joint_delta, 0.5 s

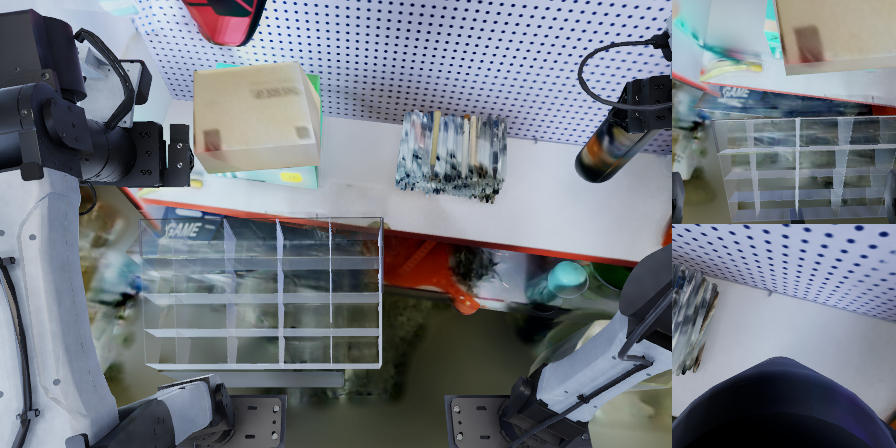R joints -28 106 111 -71 -16 -29, 397 -388 251, 48 7 -88, 9 -100 -3, 69. L joints 12 77 99 -83 6 11, 280 270 320, 48 -1 -88, -1 -100 1, 98. Camera -30 34 798, 42 1 -91, 0 -100 -2

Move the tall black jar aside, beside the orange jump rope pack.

R433562528544506499489
